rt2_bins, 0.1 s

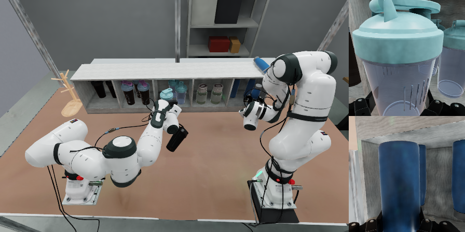R 576 -576 192, 93 -36 1, 36 93 1, 52. L 532 84 137, 96 15 -25, 15 -99 0, 75. Camera -441 -3 967, 71 2 -70, 2 -100 -1

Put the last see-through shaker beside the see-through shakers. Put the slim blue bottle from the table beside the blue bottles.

0 136 125 127 128 128 128 223 139 130 128 129 128 128 155
